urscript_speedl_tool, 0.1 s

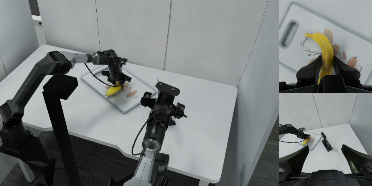R 88 770 805, 15 47 87, 94 21 -28, 100. L -108 997 1167, 8 95 30, 94 2 -33, 35. Camera 1029, 0 67 74, 100 0 0

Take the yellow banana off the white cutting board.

speedl(in_tool([0.054, -0.003, 0.118, 0.03, 0.00, 0.41]), a=5) # right
rq_move(0) # right
speedl(in_tool([0.000, 0.000, 0.000, 0.00, 0.00, 0.00]), a=5) # left
rq_move(255) # left
